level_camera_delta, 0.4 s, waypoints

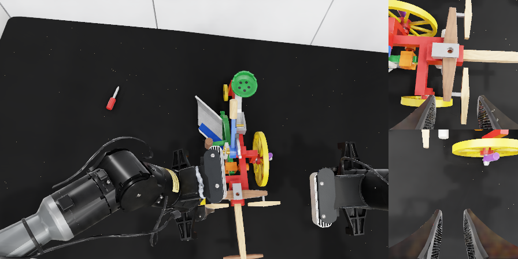R 228 635 139, -28 93 24, -5 -27 96, 19. L 21 643 119, 50 86 5, 10 -1 -99, 38. Camera 800, 0 93 36, 100 0 0

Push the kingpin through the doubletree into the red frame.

R500500500500500500499 L432528611500445503499
